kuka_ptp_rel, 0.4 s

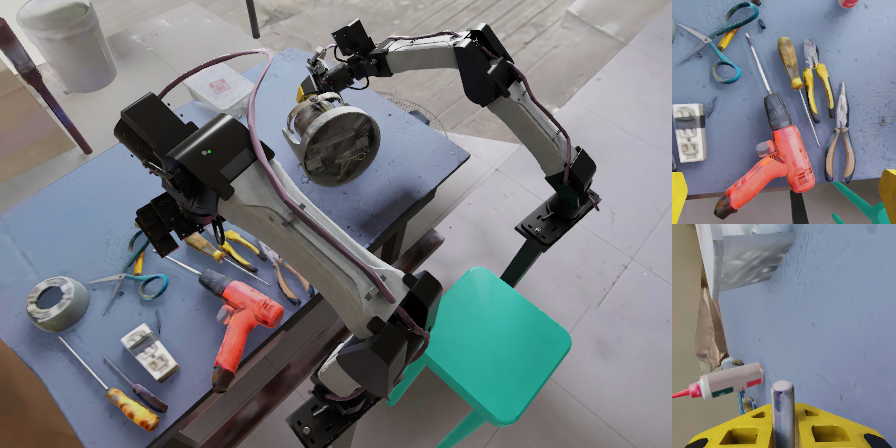R joints 13 151 122 -9 -47 58, 594 -44 65, 35 84 -42, -14 -40 -91, 7. L joints 13 77 97 -82 6 11, 278 360 305, 47 1 -88, 2 -100 -1, 94. Camera -120 439 840, 41 -35 -84, -63 -77 1

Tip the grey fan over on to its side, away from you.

R: PTP_REL {A1 -0.06, A2 0.09, A3 0.03, A4 0.14, A5 -0.11, A6 0.03}
R: GRIP(0.0)
